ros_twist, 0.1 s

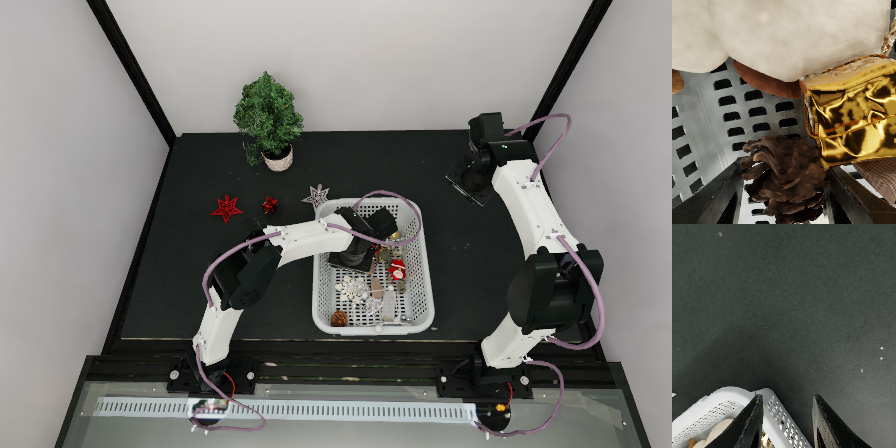R 390 -269 200, 43 4 -90, -57 -76 -31, 26. L 277 -4 31, 23 9 -97, -19 -97 -13, 42. Camera -182 -16 941, 54 4 -84, 2 -100 -4

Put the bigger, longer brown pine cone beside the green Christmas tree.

right_twist: {linear: {x: 0.000, y: 0.000, z: 0.000}, angular: {x: 0.00, y: 0.00, z: 0.00}}
right_gripper: {position: 0.026}
left_twist: {linear: {x: -0.015, y: 0.004, z: 0.072}, angular: {x: 0.00, y: 0.00, z: 0.00}}
left_gripper: {position: 0.037}
